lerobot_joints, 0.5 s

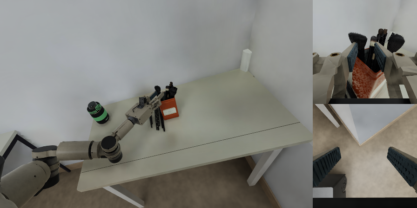R joints 117 -88 68 83 -11 -59 -154, 450 -433 -202, 41 -2 -91, -1 -100 2, 76. L joints 24 52 -15 -97 44 53 -108, 695 372 159, 99 -8 -13, -7 -99 11, 30. Base. Head 32 50. Camera 297 22 624, 51 49 -70, 47 -84 -25
{"right_j1.pos": 117.4, "right_j2.pos": -88.3, "right_j3.pos": 67.9, "right_j4.pos": 82.7, "right_j5.pos": -10.7, "right_j6.pos": -59.3, "right_j7.pos": -153.8, "right_grip.pos": 100, "left_j1.pos": 24.1, "left_j2.pos": 52.3, "left_j3.pos": -14.9, "left_j4.pos": -96.6, "left_j5.pos": 44.0, "left_j6.pos": 53.5, "left_j7.pos": -108.4, "left_grip.pos": 40, "forward.pos": 0.0, "left.pos": 0.0, "turn_left.pos": 0.0, "pan.pos": 32.0, "tilt.pos": 49.8}

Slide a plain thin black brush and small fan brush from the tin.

{"right_j1.pos": 117.3, "right_j2.pos": -88.3, "right_j3.pos": 67.9, "right_j4.pos": 82.7, "right_j5.pos": -10.7, "right_j6.pos": -59.3, "right_j7.pos": -153.8, "right_grip.pos": 100, "left_j1.pos": 28.3, "left_j2.pos": 51.9, "left_j3.pos": -15.8, "left_j4.pos": -112.2, "left_j5.pos": 36.2, "left_j6.pos": 68.4, "left_j7.pos": -97.3, "left_grip.pos": 94, "forward.pos": 0.0, "left.pos": 0.0, "turn_left.pos": 0.0, "pan.pos": 31.9, "tilt.pos": 49.9}
